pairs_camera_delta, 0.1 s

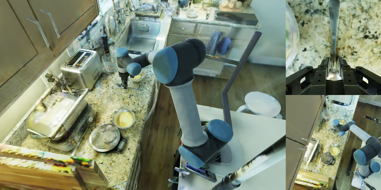R -125 -67 1183, -1 66 76, -18 74 -65, 18. Camera 873, 0 -66 -75

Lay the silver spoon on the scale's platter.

position x=+0 y=+0 z=-1 rotation rx=-0.1 ry=+0.0 rz=+0.0 grip=-2
